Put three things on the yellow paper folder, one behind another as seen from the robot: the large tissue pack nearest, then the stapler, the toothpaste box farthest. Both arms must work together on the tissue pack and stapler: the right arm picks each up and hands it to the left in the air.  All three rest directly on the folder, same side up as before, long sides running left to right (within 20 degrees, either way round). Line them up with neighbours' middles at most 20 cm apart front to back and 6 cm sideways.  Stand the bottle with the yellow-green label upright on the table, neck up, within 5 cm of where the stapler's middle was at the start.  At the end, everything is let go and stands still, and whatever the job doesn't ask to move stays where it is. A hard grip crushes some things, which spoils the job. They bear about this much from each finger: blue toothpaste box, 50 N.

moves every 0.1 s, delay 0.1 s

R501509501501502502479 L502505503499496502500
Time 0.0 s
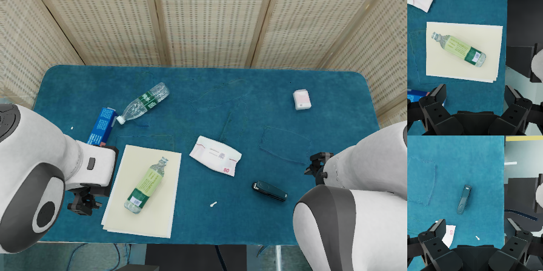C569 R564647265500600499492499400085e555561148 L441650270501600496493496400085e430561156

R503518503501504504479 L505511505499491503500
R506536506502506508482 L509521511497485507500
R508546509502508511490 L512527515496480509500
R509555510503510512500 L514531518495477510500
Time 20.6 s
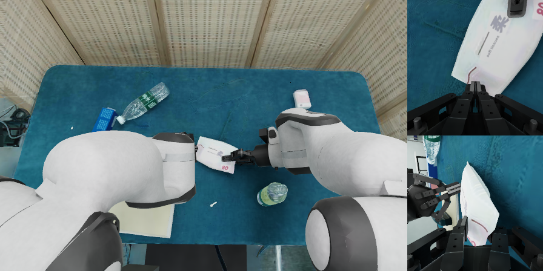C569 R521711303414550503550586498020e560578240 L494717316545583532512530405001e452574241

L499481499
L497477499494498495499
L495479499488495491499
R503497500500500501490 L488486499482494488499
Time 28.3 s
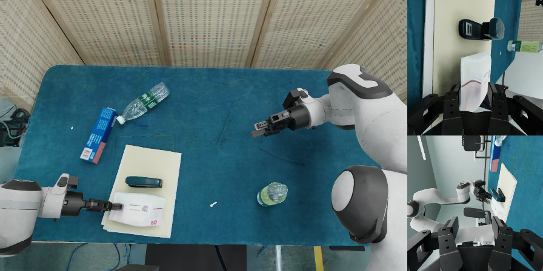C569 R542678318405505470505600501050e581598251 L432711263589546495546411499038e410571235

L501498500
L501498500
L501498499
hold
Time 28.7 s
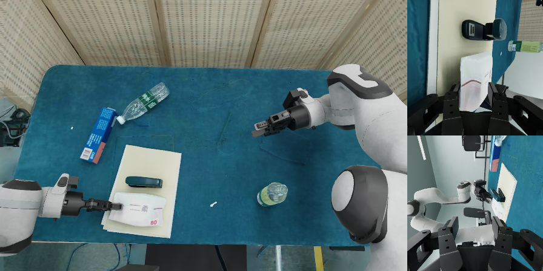C569 R542678318405505470505600501050e581598251 L432711263589545495545411498038e409571236

hold
hold
hold
L490499501
L480499501
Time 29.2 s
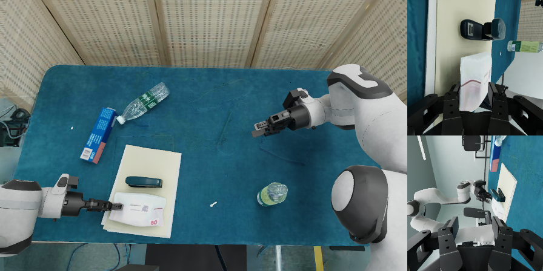C569 R542678318405505470505600501050e581598251 L432711263589545496545411498038e409571235

L464487501
L456478500
L459461505
L467452510500500501500
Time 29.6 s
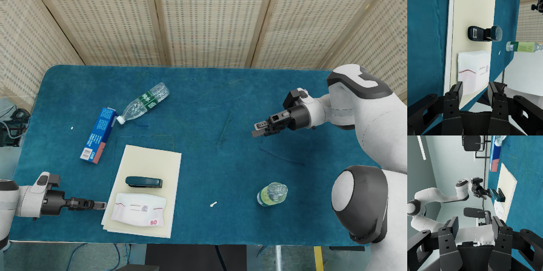C569 R542678318405505470505600501050e581598251 L417705264589545496545411498038e407570231

L482465529501502513500
L489484546503504524500
L499497559503505529540
L500498559502505527540
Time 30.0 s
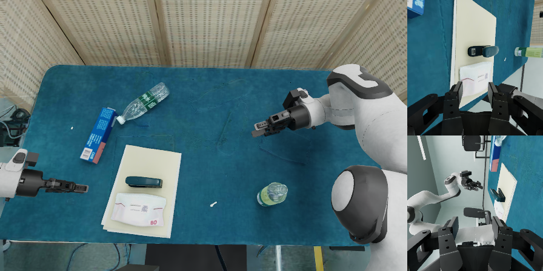C569 R542678318405505470505600501050e581598251 L409692278576565496564424493040e414562222

L492498557503504527540
L492496558503504527535
L495495559503504527527
L495496559502504527518
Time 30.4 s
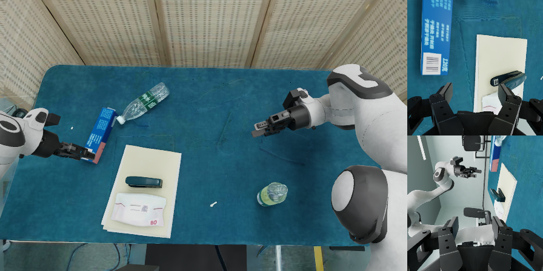C569 R542678318405505470505600501050e581598251 L407690304544590496588456485071e422561222

L492499558502503528509
L492500558502504528500
L495517542502503520500
L494533527501501512500
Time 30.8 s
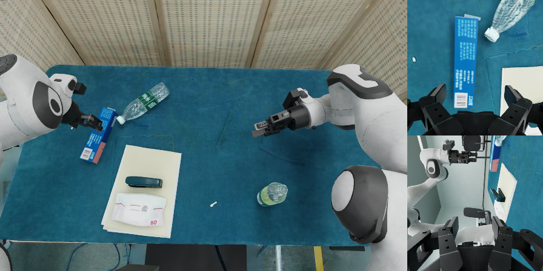C569 R542678318405505470505600501050e581598251 L406689325511599500597490479085e427563229

L492539509500500505500
L496529504
L502509501
hold
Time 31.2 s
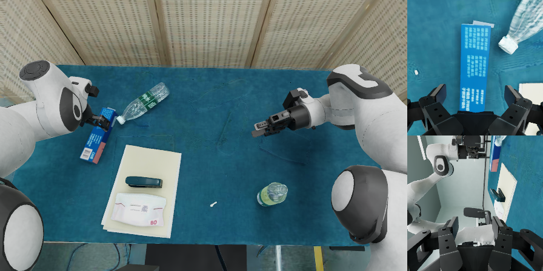C569 R542678318405505470505600501050e581598251 L404702332500600500598500478085e429570239

hold
hold
L499511501
L499521501500501500500
L498531501
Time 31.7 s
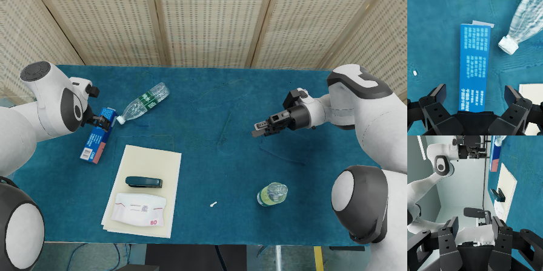C569 R542678318405505470505600501050e581598251 L404704332500600500598500478085e429571241

L498532502500502500500
L498524502
L498517502
L500507502501501500460
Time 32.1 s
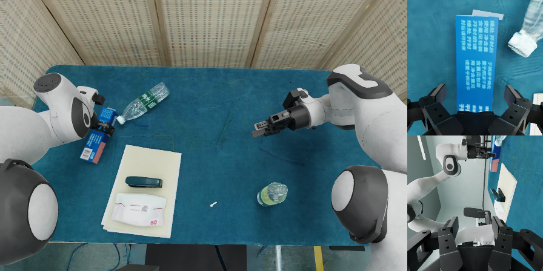C569 R542678318405505470505600501050e581598251 L404715332500600500597500476085e428576247

L501502501500501500460
L501500500500500499460
L500500500500500499460
L500500500500500500460
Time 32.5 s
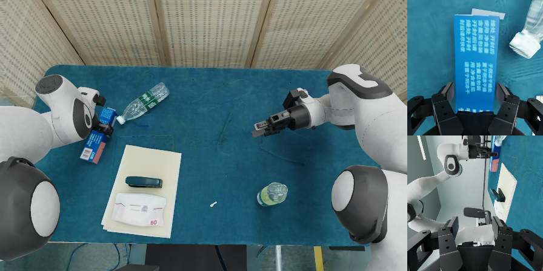C569 R542678318405505470505600501050e581598251 L404716332500600500597500475059e428577248

L500500500500500500460
L501501500500500500460
L500502500500500500460
L500502500500500500460
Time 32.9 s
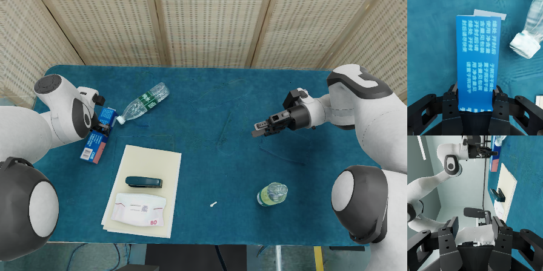C569 R542678318405505470505600501050e581598251 L403716332500600500597500475041e428577247

L500502500500500500460
L500490500
L500479500
L500457499500504500490
L499443498500508500490
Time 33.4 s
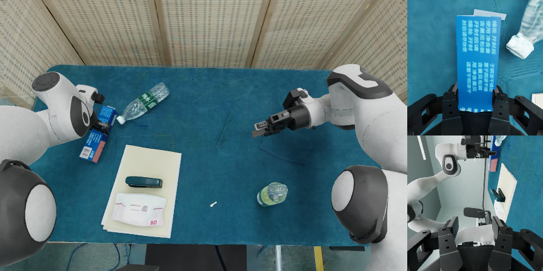C569 R542678318405505470505600501050e581598251 L404711333500600501597500474041e428575245

L502443496499517500490
L505451495499526500490
L521473488500529500490
L535487481500529500490
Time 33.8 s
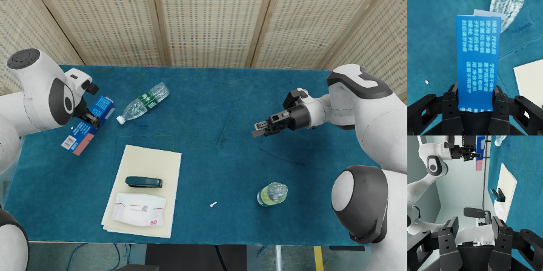C569 R542678318405505470505600501050e581598251 L406690332500600500585500447041e429566233

L546500474500529500490
L547500476501529500490
L546500476501528500490
L546500475500528500490
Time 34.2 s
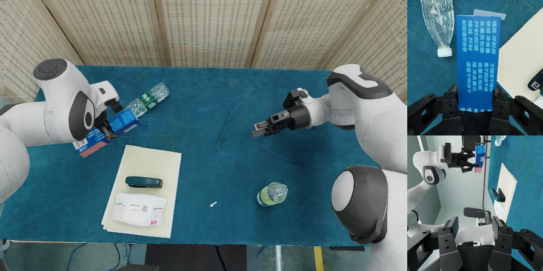C569 R542678318405505470505600501050e581598251 L425689322500600500554499416041e432561224

L547501476501529500490
L546500477501529499490
L540508478501527500490
L535516481500525500490
